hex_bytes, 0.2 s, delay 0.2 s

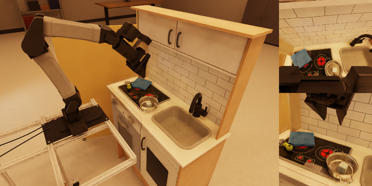R 4 390 746, 64 70 32, 45 0 -89, 45. Camera 560, 0 55 83, 100 1 0

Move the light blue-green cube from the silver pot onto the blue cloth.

75987B8B17E27C882F64C
